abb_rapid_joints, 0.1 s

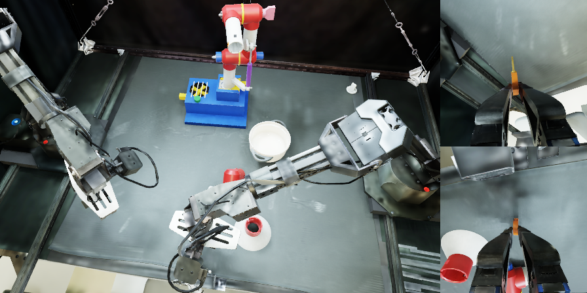R joints 25 42 -25 0 72 -54, -224 12 29, 0 0 -100, 18 98 0, 5. L joints -39 1 30 -10 77 -84, -186 302 98, 7 34 -94, -65 -69 -31, 7. Camera -426 -59 777, 53 9 -84, 15 -99 -2
T_ROB_R: MoveAbsJ [24.7,41.9,-25.5,-0.2,72.1,-54.0], vmax, fine, tool0;
T_ROB_R: g_MoveTo 5.5;
T_ROB_L: MoveAbsJ [-39.0,1.3,30.3,-9.6,77.3,-84.4], vmax, fine, tool0;
T_ROB_L: g_MoveTo 6.9;

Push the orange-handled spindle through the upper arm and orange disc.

T_ROB_R: g_MoveTo 0.0;
T_ROB_L: MoveAbsJ [-27.2,-2.8,31.2,-22.3,76.6,-70.4], vmax, fine, tool0;
T_ROB_L: g_MoveTo 0.0;
